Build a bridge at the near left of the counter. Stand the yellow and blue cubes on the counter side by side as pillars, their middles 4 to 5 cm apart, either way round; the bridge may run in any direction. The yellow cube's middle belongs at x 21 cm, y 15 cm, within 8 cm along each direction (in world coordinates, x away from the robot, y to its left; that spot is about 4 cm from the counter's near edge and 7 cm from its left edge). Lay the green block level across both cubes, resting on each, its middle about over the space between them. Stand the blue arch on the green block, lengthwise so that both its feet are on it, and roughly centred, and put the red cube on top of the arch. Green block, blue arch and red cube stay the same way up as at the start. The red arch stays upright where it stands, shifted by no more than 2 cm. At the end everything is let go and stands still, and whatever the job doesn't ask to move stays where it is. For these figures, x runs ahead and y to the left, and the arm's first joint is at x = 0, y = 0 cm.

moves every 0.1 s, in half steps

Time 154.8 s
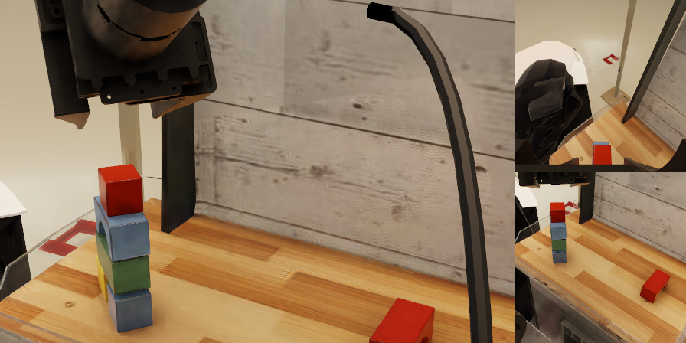C525 R478556389470550581594500535051

done
